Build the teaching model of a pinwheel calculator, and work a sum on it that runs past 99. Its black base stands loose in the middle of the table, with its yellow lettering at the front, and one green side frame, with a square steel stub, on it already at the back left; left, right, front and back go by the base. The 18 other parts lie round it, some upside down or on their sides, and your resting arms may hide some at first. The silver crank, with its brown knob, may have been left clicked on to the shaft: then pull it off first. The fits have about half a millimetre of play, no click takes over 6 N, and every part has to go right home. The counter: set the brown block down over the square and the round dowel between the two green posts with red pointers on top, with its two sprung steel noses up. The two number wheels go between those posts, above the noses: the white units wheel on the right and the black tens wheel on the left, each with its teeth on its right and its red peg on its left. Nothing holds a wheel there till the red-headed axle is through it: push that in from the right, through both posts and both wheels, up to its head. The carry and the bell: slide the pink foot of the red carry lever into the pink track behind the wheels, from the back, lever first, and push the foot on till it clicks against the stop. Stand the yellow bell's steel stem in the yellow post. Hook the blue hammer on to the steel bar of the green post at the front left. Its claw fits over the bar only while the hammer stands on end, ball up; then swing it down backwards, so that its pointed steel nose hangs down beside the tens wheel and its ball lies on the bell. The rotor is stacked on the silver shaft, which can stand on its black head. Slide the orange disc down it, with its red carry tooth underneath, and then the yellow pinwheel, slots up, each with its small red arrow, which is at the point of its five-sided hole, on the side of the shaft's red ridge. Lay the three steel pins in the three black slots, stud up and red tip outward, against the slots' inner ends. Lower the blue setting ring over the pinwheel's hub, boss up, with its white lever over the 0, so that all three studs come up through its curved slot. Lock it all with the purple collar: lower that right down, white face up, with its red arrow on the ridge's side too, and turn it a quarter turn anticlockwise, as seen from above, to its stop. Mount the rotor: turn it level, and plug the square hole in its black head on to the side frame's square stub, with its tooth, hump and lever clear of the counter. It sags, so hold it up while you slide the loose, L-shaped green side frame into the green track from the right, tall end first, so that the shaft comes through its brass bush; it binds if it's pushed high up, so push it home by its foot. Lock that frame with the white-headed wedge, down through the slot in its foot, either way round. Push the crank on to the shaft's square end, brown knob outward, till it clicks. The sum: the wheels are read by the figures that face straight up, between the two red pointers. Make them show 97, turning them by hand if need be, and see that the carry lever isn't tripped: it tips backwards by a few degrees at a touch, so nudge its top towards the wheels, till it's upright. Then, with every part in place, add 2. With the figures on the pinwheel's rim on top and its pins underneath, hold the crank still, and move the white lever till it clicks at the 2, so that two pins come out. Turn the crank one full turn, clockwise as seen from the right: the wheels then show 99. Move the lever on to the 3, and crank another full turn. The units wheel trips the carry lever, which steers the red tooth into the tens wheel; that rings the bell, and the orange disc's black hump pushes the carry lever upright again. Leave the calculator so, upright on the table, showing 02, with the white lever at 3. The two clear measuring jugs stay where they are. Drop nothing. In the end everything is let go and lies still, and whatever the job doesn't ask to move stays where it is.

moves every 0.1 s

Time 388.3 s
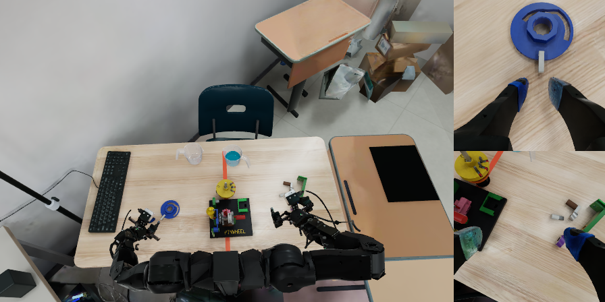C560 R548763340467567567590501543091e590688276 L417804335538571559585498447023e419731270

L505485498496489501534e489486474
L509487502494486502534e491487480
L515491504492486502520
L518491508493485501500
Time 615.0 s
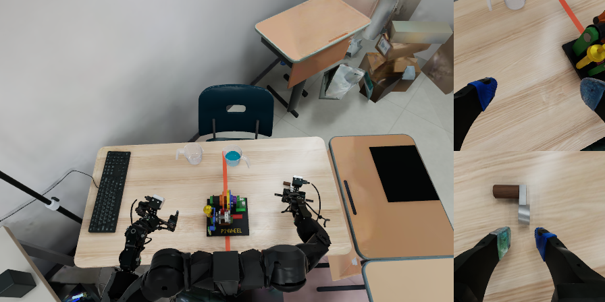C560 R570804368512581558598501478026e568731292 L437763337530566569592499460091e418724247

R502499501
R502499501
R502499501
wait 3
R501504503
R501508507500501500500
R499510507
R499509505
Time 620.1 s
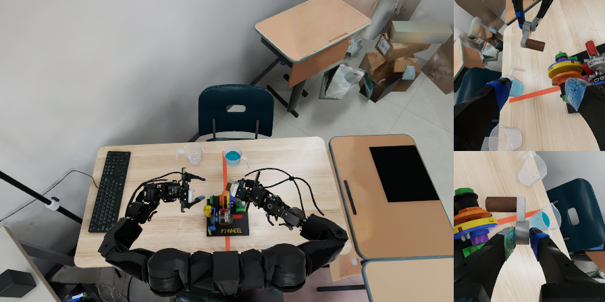C560 R505754357442553562533445577014e578718293 L476746349587543525495557418060e412717286

R481486496507482495490 L523499508508515502500
R489491499504490497490 L525504507505509501500
R497497501501497499490 L526509508e510500519
L516508504e504496511
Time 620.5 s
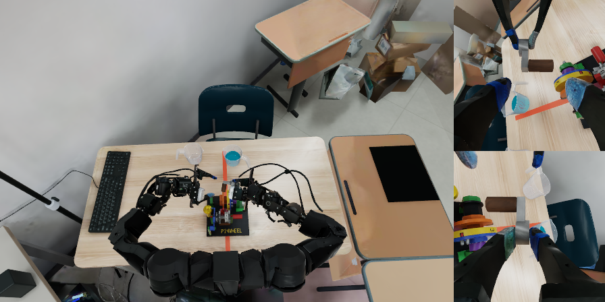C560 R500750356435552556518439577014e578717296 L487748351589542516484562423060e416718294

L504505501
L499499503
L499499502
hold
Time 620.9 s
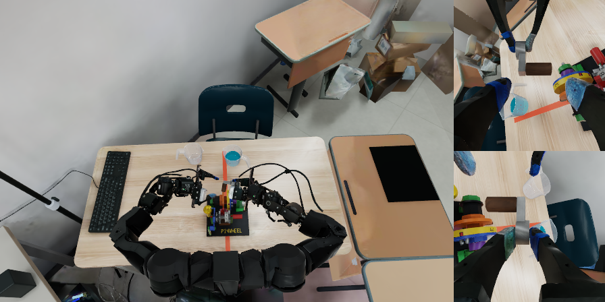C560 R500750356435552555517439578014e578717296 L488748351589543515483562424060e417718296

hold
hold
L505503503500499501500
L510505505499498502500
L512504503
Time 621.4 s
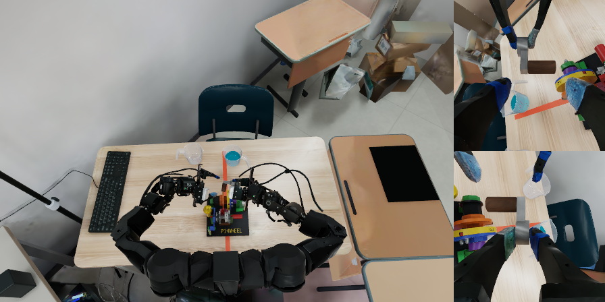C560 R500750356435552555517439578014e578717296 L490749353588545518484562423060e418718296

L511503501e503495508
L508504501e502493508
L507506501
L507504502
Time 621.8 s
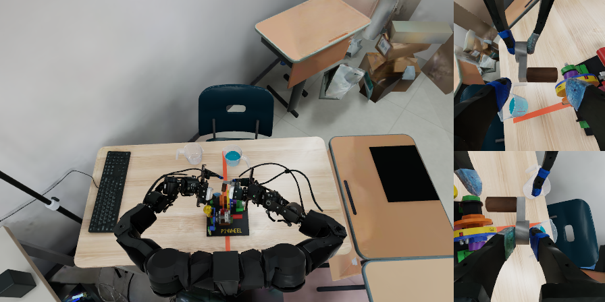C560 R500750356435552555517439578014e578717296 L493751353588545517484561423060e419717299

L506502501
L505503501
L506503501
L505503500
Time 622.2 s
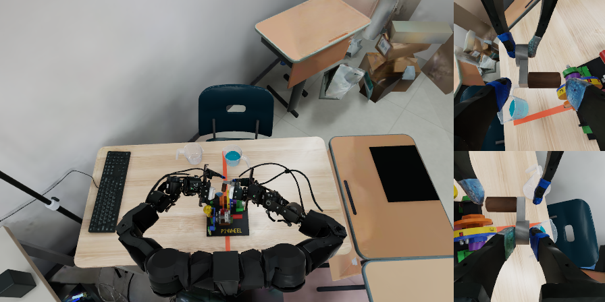C560 R500750356435552555517439578014e578717296 L494751354588545517484562423060e420718300

L503502500
L501501500500500500469
L501501499500500500469
L501501499500500500482
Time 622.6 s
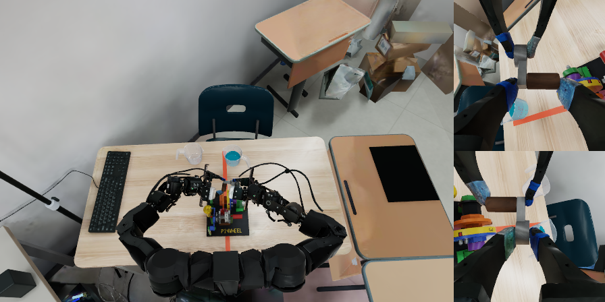C560 R500750356435552556517439577014e578717296 L495752354588545517484561423043e420718300

L501500500500500500487
L500500501500500500487
L500500500500500500487
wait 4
R500501499500500500514
R500501499500500500513
R500500500500500500510
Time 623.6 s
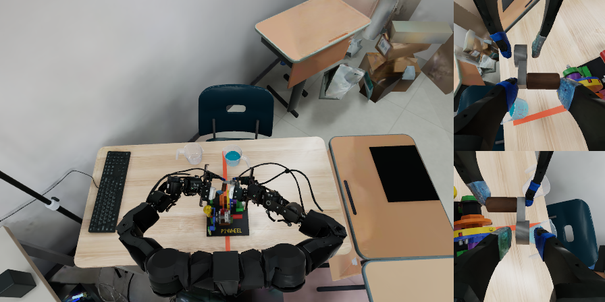C560 R500750356435552556517439577025e578717296 L495752354588545517484561423043e420718300

hold
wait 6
R506496496
R512492491
R514489489
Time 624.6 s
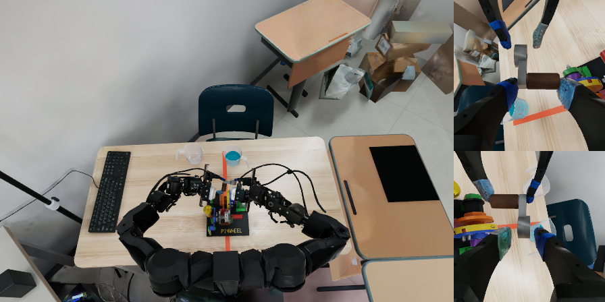C560 R502748354435552555517439577025e580715294 L495752354588545517484561423043e420718300

R513489489
R511491490495500507517 L500501499500497495490
R511493493491500513517 L500501498500494490490
R509497497489500513509 L500504496499493488490
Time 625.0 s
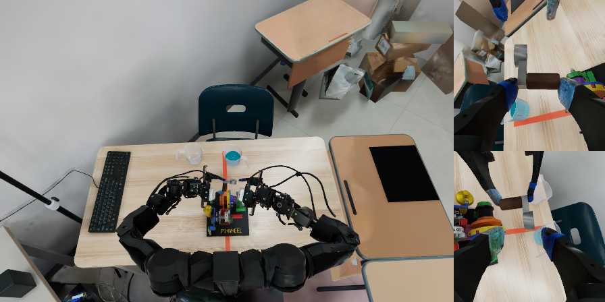C560 R505744350428548550523448582041e584711289 L495752354590537523493563423043e420720298

R508500501488501512500 L500503495500493488490
R506500502488502513500 L501502495500493488490
R507501502488503512500 L501501496499493488490
R505501502487503511500 L501501497499493487490
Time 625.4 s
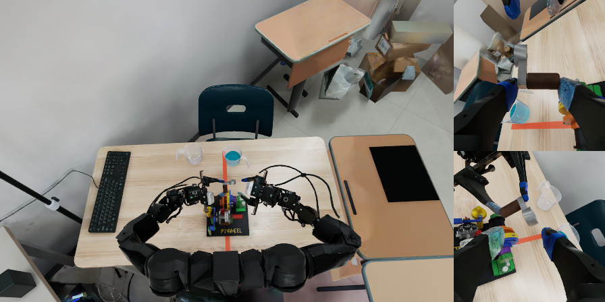C560 R506744349420542543532469589042e584710288 L495753353592522532512563423043e420724293

R504500503487503512500 L501500497500493487490
R502500503488503512500 L501501497500493488490
R501501503487504511500 L502500498500493488490
R499499503487504511500 L502499499499493487490
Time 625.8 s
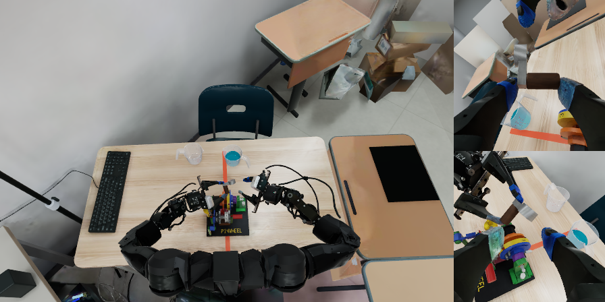C560 R507743350415535540540492591042e584711288 L496752352591505541530559426043e421728289

R499499503487504511500 L501499500499493487490
R498500503486505510500 L501499500500493488490
R496500503486506510500 L501498500500492488490
R495498504487506509500 L501497500500493488490
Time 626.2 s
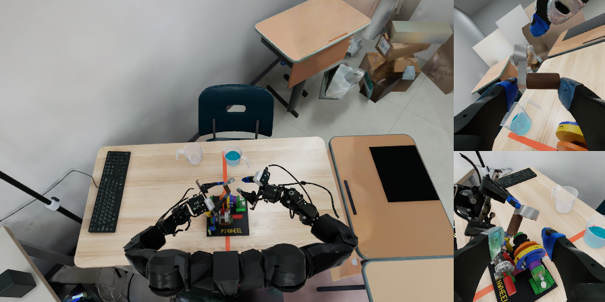C560 R505742351413529539545517588042e583713289 L497751353586490550548553430043e424732287

R495499504488507508500 L501497500500494488490
R497499504492505505500 L500499501500495492490
R496499502493504504500 L500499501499496494490
R495497503492505505500 L499497502500495492490
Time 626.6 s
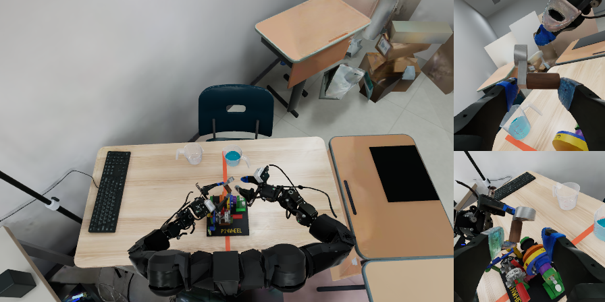C560 R504741353414527543550532581042e582714290 L497750353580480556558546433043e427735285

R494497503491505506500 L499496502501495491490
R496499501495503504500 L500499500500497495490
hold
hold
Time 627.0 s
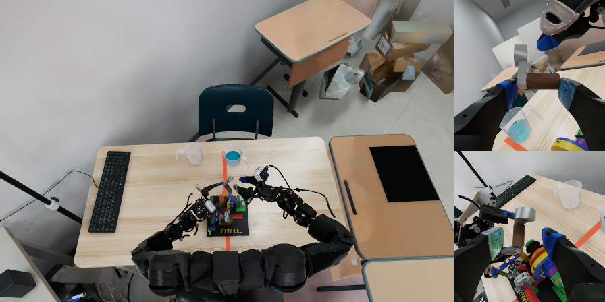C560 R503741353414526544551539577042e581715290 L497750353577475559563543435043e429737284

hold
hold
hold
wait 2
R495501503
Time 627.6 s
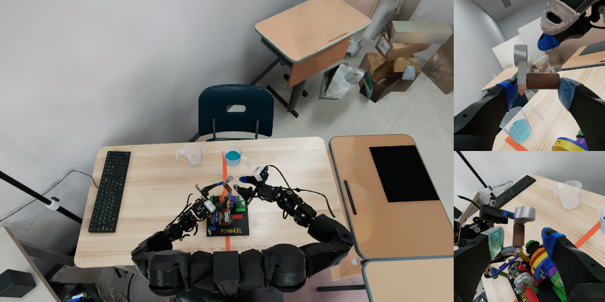C560 R502741353414526544551539577042e581715290 L497749353577475559563543435043e429737284

R491502506499501499500
R492502506
R496502505
R496502505
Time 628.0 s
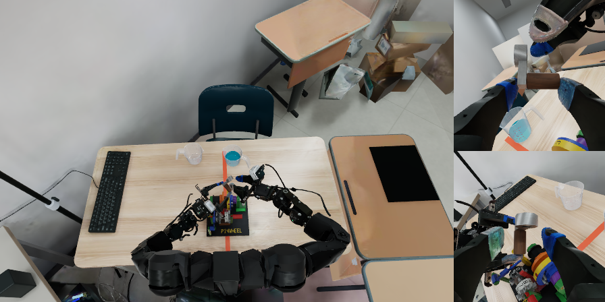C560 R499742355414526545552540576042e579718292 L497749353577475559563543436043e429737284

R495502505e493510501
R495502505e493511500
R497502505
R498505503
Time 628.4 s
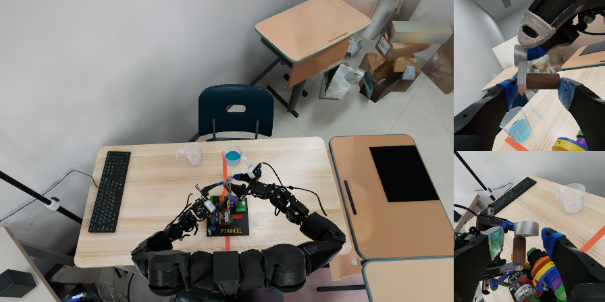C560 R497742356414526545551539576042e577720293 L497749353577475559563543436043e429737284

R499503502
R501502501
R502502501500501499471
R501502501500501499471
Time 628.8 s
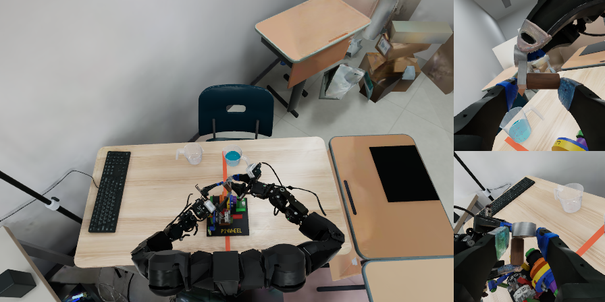C560 R496742357415526546552539576029e577721293 L497749353577475559563543436043e428737284

R501502500500500499483
R501501500500500500486
R500500500500500500486
R500500500500500500486
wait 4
L500500500500500500514
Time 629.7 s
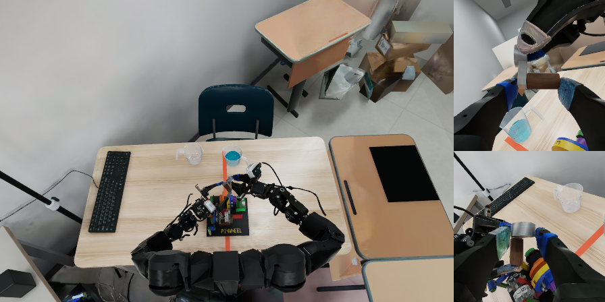C560 R497742357415526546553539575028e577721293 L497749353577475559563543436044e429737284

L500500500500500500514
L500500500500500500510
hold
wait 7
L491503493
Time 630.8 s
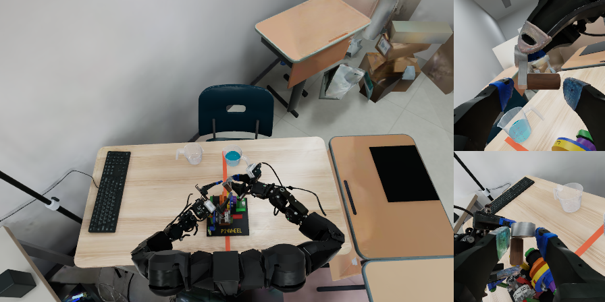C560 R497742357415526546553539575028e577721293 L497749353577475559563543436054e427736283

L481506485
L477503485493500505500
L480497490486500510500
R505508499504496495490 L483491494485501511460
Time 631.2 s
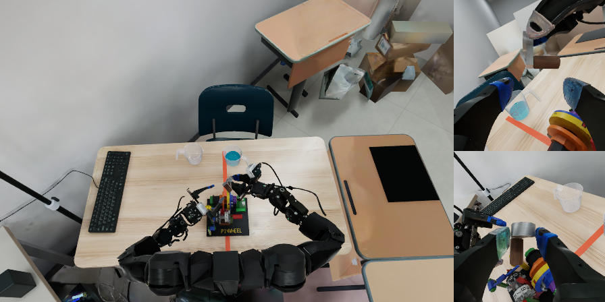C560 R497743357415527545552538577028e577721293 L488751349577490562561540431048e419731279

R509516498508492490490 L485491496486502510460
R515523500509491488490e499502499 L487495498485502511460
R518523501509491489490e499502499 L487497501486501511478
R522526502509492490490 L488500504486501511495
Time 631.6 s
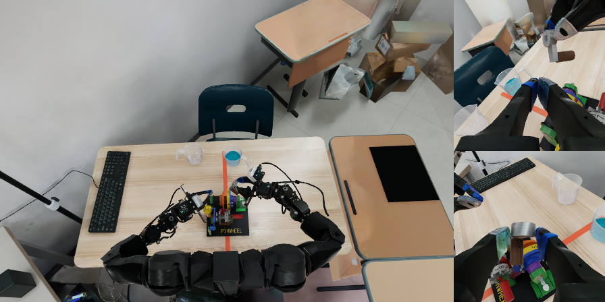C560 R503751356414535537545518587028e577721293 L482751349578516561555531422000e412722277

R522530499509491489490 L489504505486501511500
R514520500505496493490 L493500504493501507500
R513519500504496494490 L494504505493501507500
R516524498507493492490 L493512505487501509500
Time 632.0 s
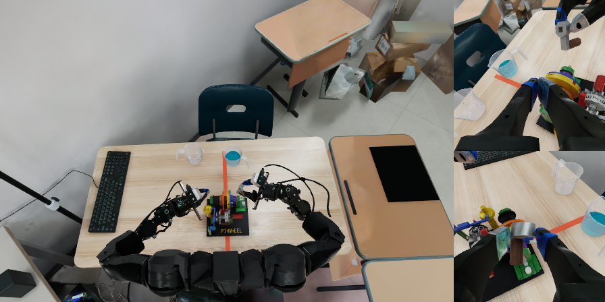C560 R509761355415543532537504593028e576721293 L479753350575535556550525417000e410718279

R515522500505495493490e501493507 L494507505491501507500
R513520500505495494490e500493509 L493510507492500507500
R517525501509493491490 L493518507488500509500
R515519502506496493490 L495513506491500507500
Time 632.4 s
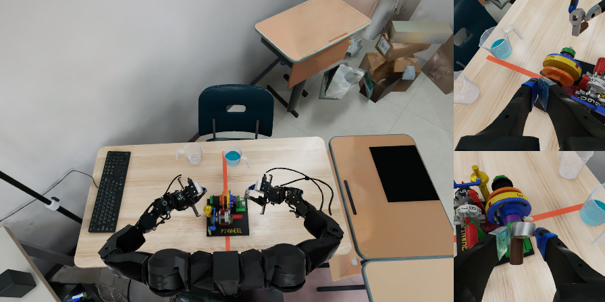C560 R516772354418550528529493595028e576720295 L476758353570551550548518414000e411718283

R511521500505495493490 L496517505490501507500
R510524499509491492490 L494527505486501510500
R512529499509491489490 L494534505485501511500
R510526501509492489490 L494535505486501511500
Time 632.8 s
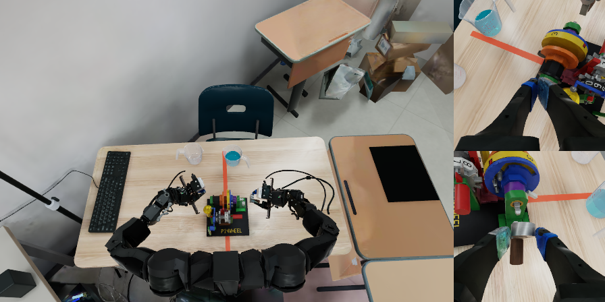C560 R520781352422557524517482597028e574721297 L474767355564566540546509411000e414720288

R503513503507495494490 L496525503490500507500
R500509502505496495490 L498522501492500505500
R498508502506495495490 L498524499492500506500
R497508501506495495490 L498525498492501506500
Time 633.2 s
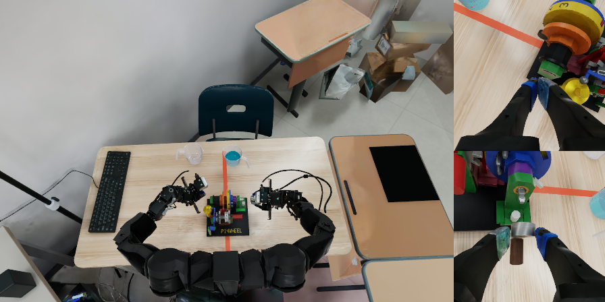C560 R521788352426564523506472596028e572722299 L472779355556577529545501411000e419723293

R498506501505496496490 L499520499494501504500
R495503502504497497490 L499517499497500503500
R491500503503498499490 L500514497
R490499502 L501511496e501498503
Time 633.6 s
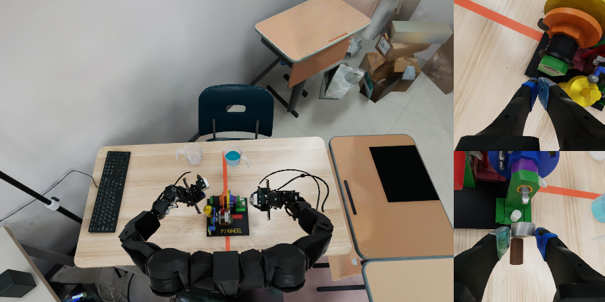C560 R520789352428565523502469595028e571723299 L472783355554580527545500411000e421724295

R491499501 L501510496e500498503
R492499501502499499490 L499510497
R492499501 L499508500
R491499501e496506498 L501509498
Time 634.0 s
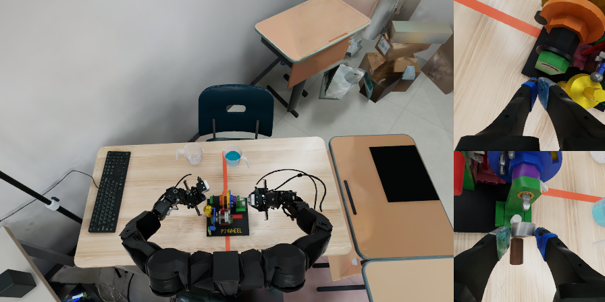C560 R518790352429566523500467594028e570723300 L472787354554580526545499411000e422724296

R493499501e497506497 L501507497
R495498501 L500505498
R498501499 L500503499
R498500500 L501502499
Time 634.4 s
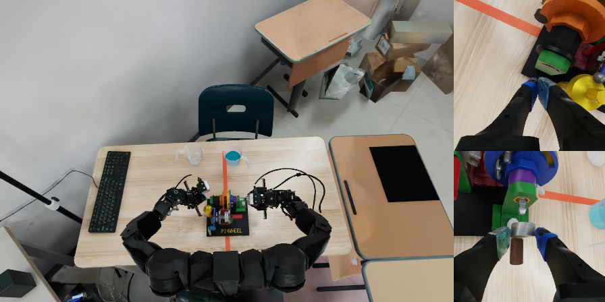C560 R517789353428566523500466594028e570724299 L473788354554580526545499411000e422725296

R497499500 L501501498
L500502498
hold
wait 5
R499501499501499500490 L503499500
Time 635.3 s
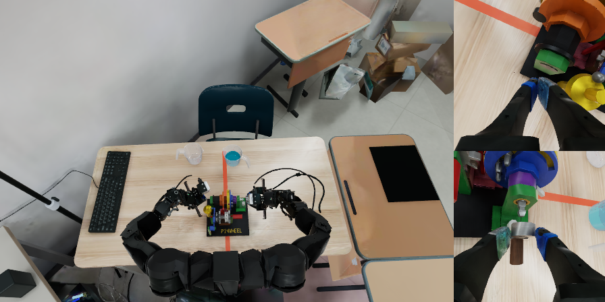C560 R516789353428566523499466594028e570725299 L473789354554580526545499410000e422725296

R498502499 L507499500
R498502499 L506499500
R498501500 L507499500
R497501499 L507499500
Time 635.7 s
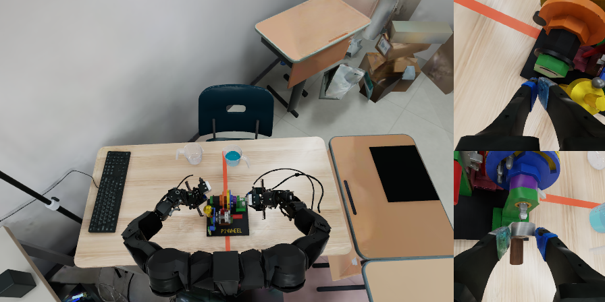C560 R515790352428566523499466594028e569725299 L474789354553581526545500411000e423725296

R496501500 L509498500
R496501500 L508498499
R498500500 L506498499
L506498499
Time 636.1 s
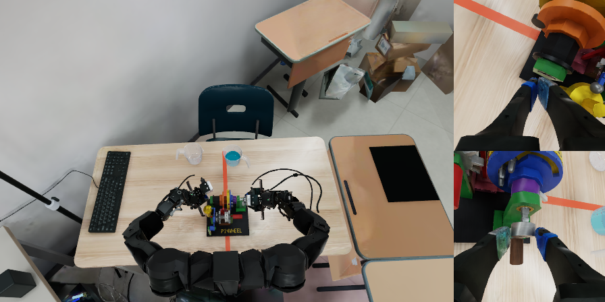C560 R514790352428566522498466594028e569725299 L475789354552581527545500411000e423726296

L506498499
L505498499
L505498499
L505498500
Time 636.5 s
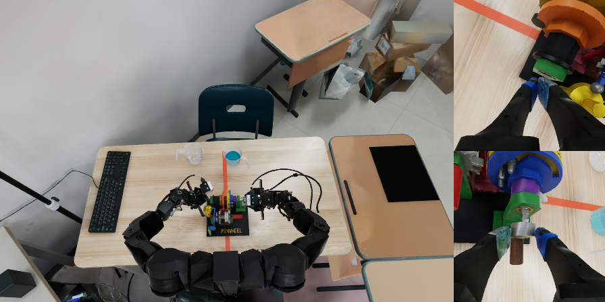C560 R514790352428566523498466594028e569725299 L475789354551582527546500411000e423726297

L504498500
L504498500
L504499500
L504499500
L504499500
R498500500 L503499500
R496500500 L504499500
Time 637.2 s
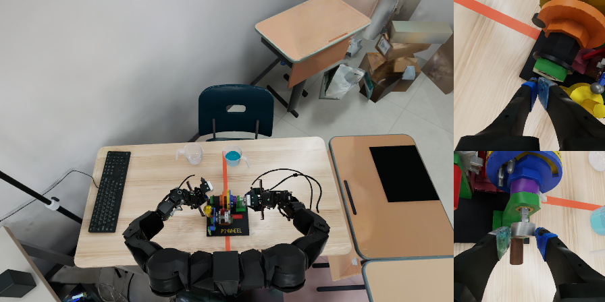C560 R514790352428566523498465594028e569725299 L475789354551582527546500411000e423726297

R496500500 L504499500
R495500500 L504499499
R494500500 L503499499
R494499500 L503499500
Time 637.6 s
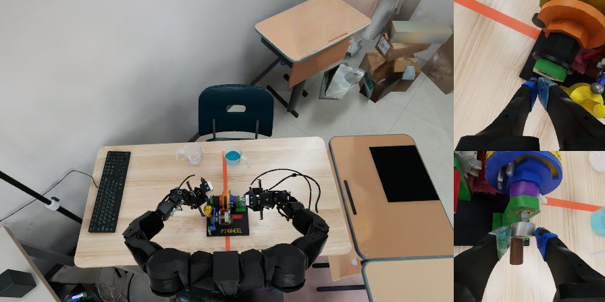C560 R513790352429566523499465594028e568726300 L475789354551582527546500411000e423726297

R496499499 L503499500
R496500499 L504499500
L504499500
L504499500
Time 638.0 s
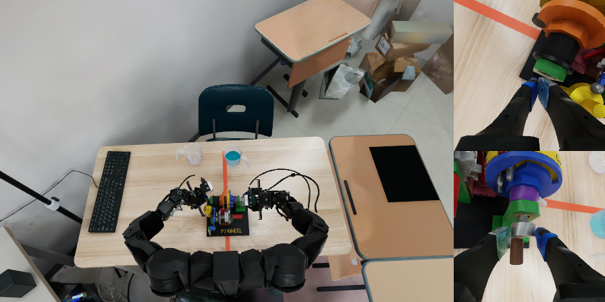C560 R512790352428566523498465594028e568726300 L475789354551582527546500411000e423726297

L504499500
L503499499
L503499499
L503499500
L503498500
L504499500
R498500500 L503499500
R496500500 L503499500
R494498499 L504499500
R493498499 L504499499
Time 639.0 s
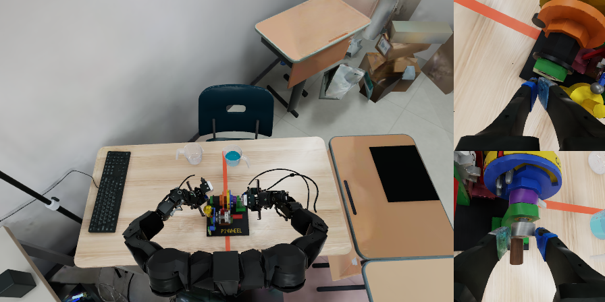C560 R511790352429566524499465594028e568726300 L475789354551582527546500411000e423726297

R492497499 L504499499
R491496499 L504499500
R492495498 L503499500
R492495499 L503499500
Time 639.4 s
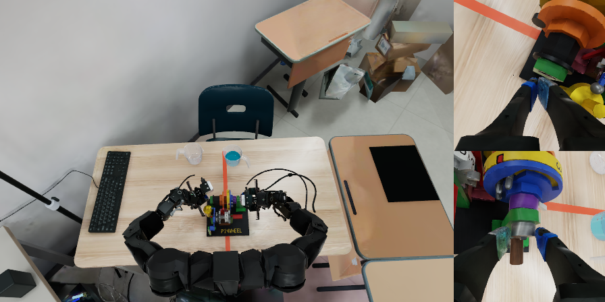C560 R509790352430567524499465594028e567726300 L475789354551582527546500411000e423726297

R492495499 L503499500
R492495499 L504499500
R492495498 L504499499
R493495498 L504499499
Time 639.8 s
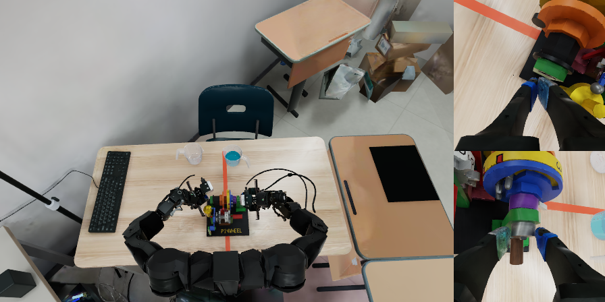C560 R509790352431568524499466594028e567726300 L475789354551582527546500411000e423726297

R492495498501499503490 L504499500
R492495498501499503490 L503499500
R493495498 L504499500
R493495498500499503490 L504499500
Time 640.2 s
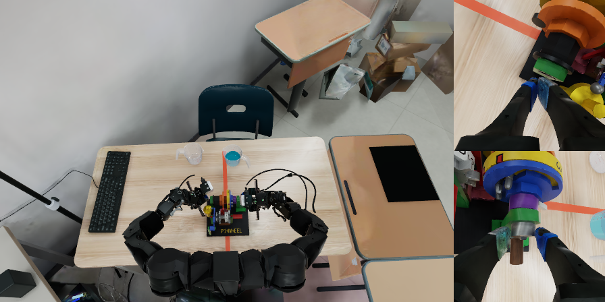C560 R509790352431568525499465594028e568726299 L475789354551582527546500411000e423726297

R493495499500499503490 L504499500
R495497499 L501499500
R498499499 L499499499
R500500500 L496498499
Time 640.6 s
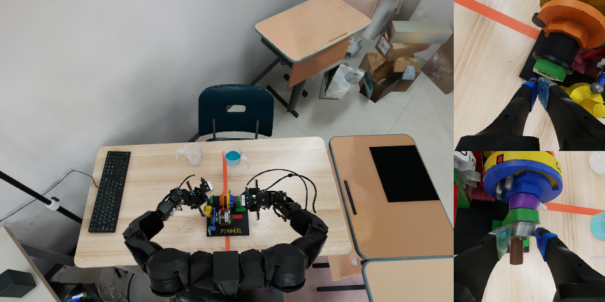C560 R509790352429567524499465594028e568726299 L475789354552581526545500411000e423726296

R503501501 L494498500
R503501501 L494499500
R504502502 L492499501
R506503502 L489498501
